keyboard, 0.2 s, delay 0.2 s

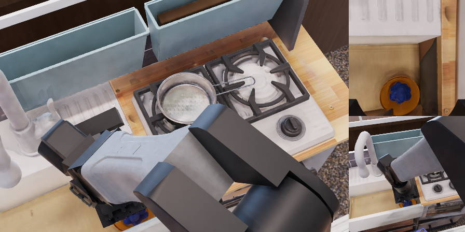R -60 760 230, 6 95 32, 91 -18 38, 47. Camera 725, 0 88 47, 100 0 0

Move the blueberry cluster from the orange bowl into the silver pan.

> f2
